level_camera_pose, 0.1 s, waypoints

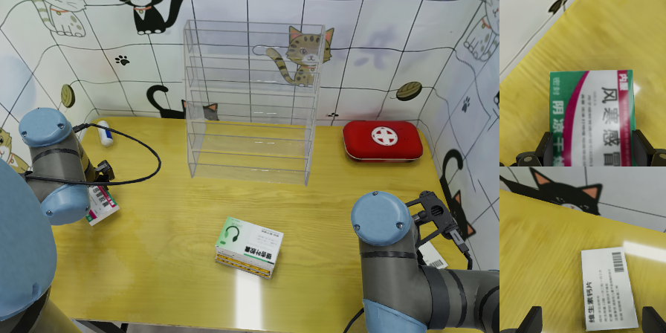R 327 666 299, 52 82 23, 31 7 -95, 87. L -406 701 456, -17 96 20, 76 0 65, 71. Camera 755, -1 79 61, 100 1 0
R582667325552582523531507405087 L398675364483596520576500565071

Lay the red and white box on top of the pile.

R593669324565571526537500407088 L398675364483597519575500566070
